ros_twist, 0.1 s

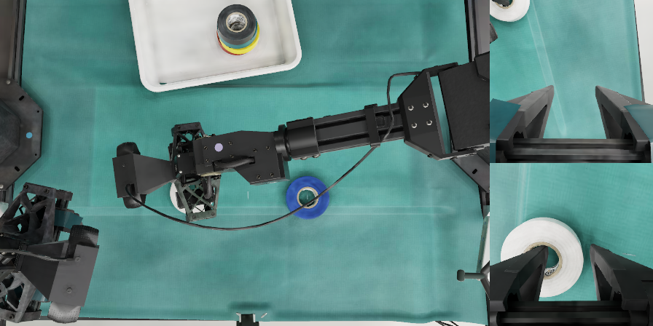R -82 105 24, -4 24 -97, 98 18 0, 39. L -195 239 183, -6 -24 -97, -98 21 0, 39. Camera -159 15 769, 14 -1 -99, 0 -100 1

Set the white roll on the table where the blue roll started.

right_twist: {linear: {x: 0.008, y: -0.013, z: 0.123}, angular: {x: 0.00, y: 0.00, z: 0.00}}
right_gripper: {position: 0.040}
left_twist: {linear: {x: -0.002, y: 0.004, z: -0.002}, angular: {x: 0.00, y: 0.00, z: 0.00}}
left_gripper: {position: 0.040}
